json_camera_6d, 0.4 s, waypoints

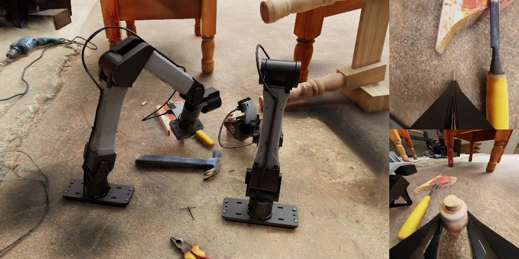R 131 -26 1162, -64 -24 73, 76 -37 54, 42. L -44 33 1157, -21 56 80, 85 -29 43, 2. Camera 697, -1 -82 -57
{"right": {"position": [0.131, -0.026, 1.162], "rotation": [-0.141, -0.900, -0.413, 0.756, -0.367, 0.541], "gripper": 0.042}, "left": {"position": [-0.044, 0.033, 1.157], "rotation": [-0.475, -0.773, 0.421, 0.855, -0.292, 0.429], "gripper": 0.002}}

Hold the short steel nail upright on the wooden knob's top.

{"right": {"position": [0.131, -0.026, 1.162], "rotation": [-0.144, -0.899, -0.414, 0.753, -0.371, 0.544], "gripper": 0.000}, "left": {"position": [0.030, -0.023, 1.104], "rotation": [-0.629, -0.398, 0.668, 0.769, -0.444, 0.460], "gripper": 0.000}}
